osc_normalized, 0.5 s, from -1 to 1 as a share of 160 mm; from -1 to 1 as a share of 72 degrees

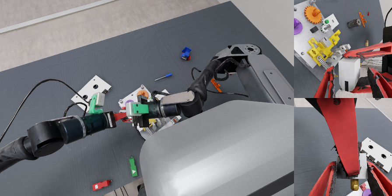R 329 94 269, 36 83 -43, 93 -32 17, 32. L 329 102 277, 12 -78 -61, -38 -60 70, 37. Camera 169 76 773, 34 -15 -93, -40 -91 0

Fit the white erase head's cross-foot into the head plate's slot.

[0.000, 0.000, 0.000, 0.000, 0.000, 0.000, 0.43, -0.020, -0.011, -0.019, -0.222, 0.098, -0.048, 0.23]
